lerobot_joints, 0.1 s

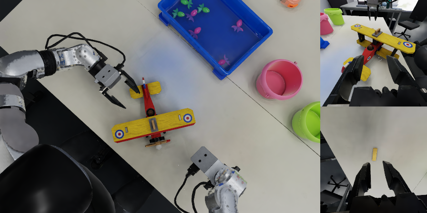R joints -74 -84 84 -18 19 37 53, 230 -240 83, -1 1 -100, 100 -5 -1, 31. L joints -45 62 -69 17 -52 -30 -56, 234 76 96, -3 -94 -34, -100 2 1, 49. Camera 192 -68 905, 10 8 -99, 65 -76 0
{"right_j1.pos": -74.2, "right_j2.pos": -84.2, "right_j3.pos": 83.8, "right_j4.pos": -17.8, "right_j5.pos": 19.0, "right_j6.pos": 37.4, "right_j7.pos": 53.2, "right_grip.pos": 38, "left_j1.pos": -45.4, "left_j2.pos": 62.1, "left_j3.pos": -68.7, "left_j4.pos": 17.2, "left_j5.pos": -52.3, "left_j6.pos": -29.9, "left_j7.pos": -56.0, "left_grip.pos": 59}

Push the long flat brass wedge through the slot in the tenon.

{"right_j1.pos": -70.4, "right_j2.pos": -82.9, "right_j3.pos": 84.3, "right_j4.pos": -13.2, "right_j5.pos": 20.5, "right_j6.pos": 36.2, "right_j7.pos": 48.8, "right_grip.pos": 37, "left_j1.pos": -45.4, "left_j2.pos": 62.1, "left_j3.pos": -68.7, "left_j4.pos": 17.2, "left_j5.pos": -52.3, "left_j6.pos": -29.9, "left_j7.pos": -56.0, "left_grip.pos": 60}
